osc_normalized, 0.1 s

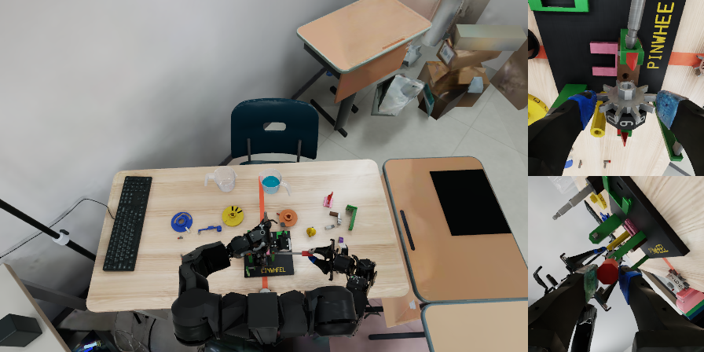R 239 -169 99, 42 84 -35, -63 -1 -77, 18. L 247 4 92, 2 0 -100, -100 -5 -2, 56. Camera -87 -10 1242, 50 0 -87, -3 -100 -2

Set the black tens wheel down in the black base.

[-0.002, 0.004, -0.001, 0.000, 0.000, 0.000, 0.91, 0.000, 0.000, 0.000, 0.000, 0.000, 0.000, 0.07]
